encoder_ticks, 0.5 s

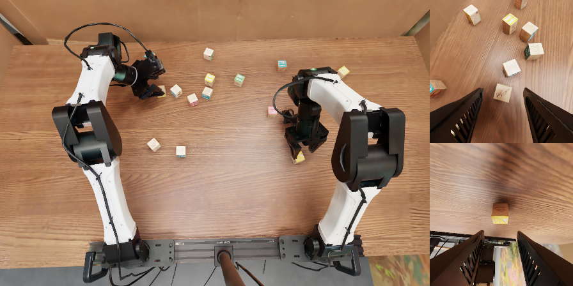R joints 4 123 88 -86 5 -9, 276 -247 64, -49 -13 -86, 26 -97 0, 55. L joints 7 146 125 -60 37 73, 533 216 60, 21 -58 -78, -94 -34 0, 61. Camera 66 33 790, 32 -1 -95, -3 -100 0
2093,3449,3046,1067,2101,1947,55,2133,3708,3474,1366,2464,2882,61

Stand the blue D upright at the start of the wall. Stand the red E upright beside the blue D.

2094,3477,3019,1122,2098,1949,56,2135,3708,3408,1445,2458,2879,62
